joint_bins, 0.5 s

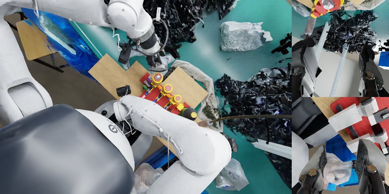R joints -150 96 142 -116 48 36 34, 195 17 141, -1 0 -100, 86 -51 -1, 41. L joints -50 -51 33 -101 136 11 52, 411 50 416, 6 -54 -84, 81 52 -27, 58. Camera 241 -31 985, 6 6 -100, 69 -73 0

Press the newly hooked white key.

168 90 139 92 131 119 147 128 128 128 128 128 128 128 128 124
